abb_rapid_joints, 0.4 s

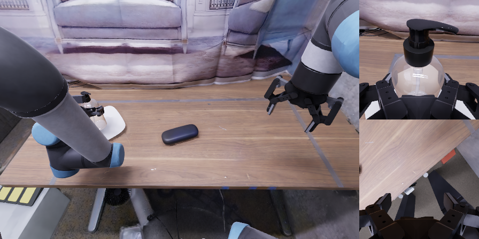R joints -203 -116 117 -90 -89 19, 330 -241 308, -2 2 -100, -67 -75 0, 85. L joints -177 -56 133 -226 -90 0, 584 411 117, 86 4 -51, 4 -100 0, 66. Camera 5 26 656, 69 2 -73, 0 -100 -2
T_ROB_R: MoveAbsJ [-202.9,-115.9,117.1,-89.9,-89.4,18.7], vmax, fine, tool0;
T_ROB_R: g_MoveTo 85.0;
T_ROB_L: MoveAbsJ [-177.4,-56.3,132.8,-226.3,-90.4,0.1], vmax, fine, tool0;
T_ROB_L: g_MoveTo 66.0;

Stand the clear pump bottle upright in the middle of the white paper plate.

T_ROB_L: MoveAbsJ [-177.4,-54.9,132.3,-227.5,-90.4,0.1], vmax, fine, tool0;
T_ROB_L: g_MoveTo 25.9;
